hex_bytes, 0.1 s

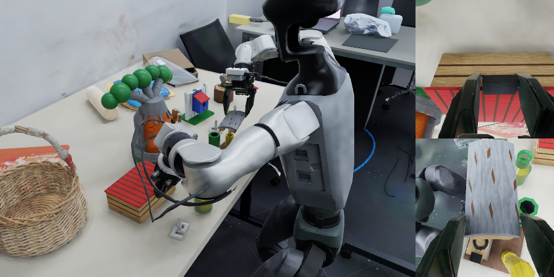R 80 455 818, -19 68 -71, -93 10 34, 49. L -100 554 618, -28 94 17, -51 0 -86, 30. Camera 609, 0 55 84, 100 -1 0

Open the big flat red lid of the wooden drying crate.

800800800800800800EEA7AB80177E7FD7BB801B1B
